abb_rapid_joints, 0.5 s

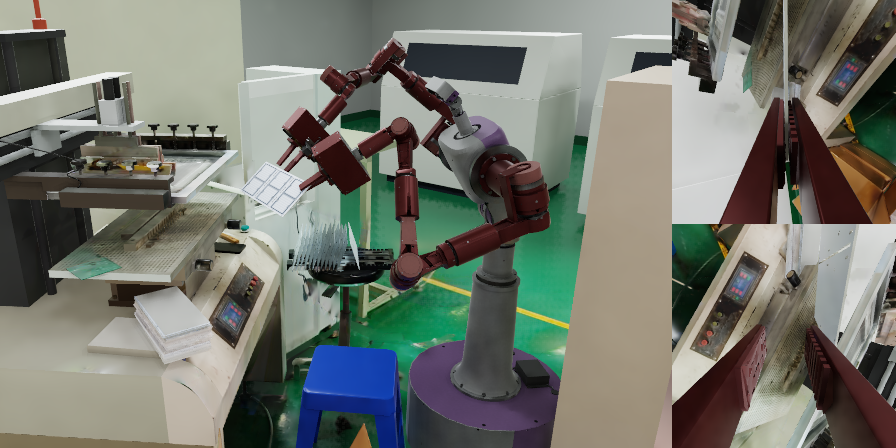R joints 67 95 -17 -65 97 58 -42, 621 57 383, 68 27 -68, 60 33 73, 26. L joints -11 80 -52 -114 -24 115 22, 572 261 374, 84 -10 -54, -54 -35 -77, 1. Camera 651 1776 822, -10 -93 -34, -99 11 0
T_ROB_R: MoveAbsJ [66.8,95.2,-16.8,-65.2,96.7,57.7,-41.6], vmax, fine, tool0;
T_ROB_R: g_MoveTo 25.6;
T_ROB_L: MoveAbsJ [-11.2,80.2,-52.3,-113.6,-24.1,114.8,22.3], vmax, fine, tool0;
T_ROB_L: g_MoveTo 1.5;

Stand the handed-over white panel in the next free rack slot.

T_ROB_R: MoveAbsJ [67.3,102.5,-11.2,-59.6,94.1,57.4,-41.7], vmax, fine, tool0;
T_ROB_R: g_MoveTo 25.8;
T_ROB_L: MoveAbsJ [-10.9,80.0,-52.4,-113.7,-23.8,114.7,22.2], vmax, fine, tool0;
T_ROB_L: g_MoveTo 0.0;
